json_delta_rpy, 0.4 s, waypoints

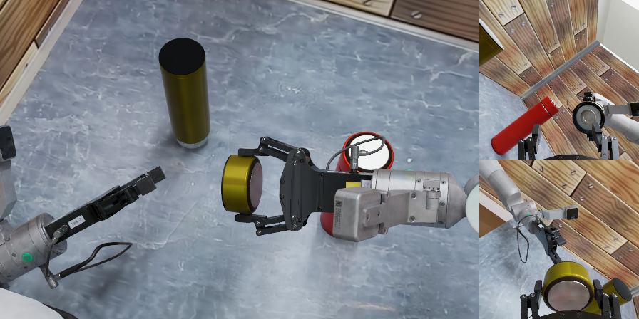R 361 -50 278, -7 96 -26, 81 21 55, 68. L 354 79 226, 61 -73 29, -56 -15 81, 69. Camera 85 -114 865, 46 13 -88, 28 -96 1

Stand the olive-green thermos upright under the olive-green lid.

{"right": {"position": {"x": 5.3, "y": -10.2, "z": 4.3}, "rotation": {"roll": -7.9, "pitch": -2.7, "yaw": 3.0}, "grip": 0.38}, "left": {"position": {"x": 34.1, "y": 27.0, "z": -30.6}, "rotation": {"roll": 6.6, "pitch": -3.7, "yaw": 1.6}, "grip": 1.00}}
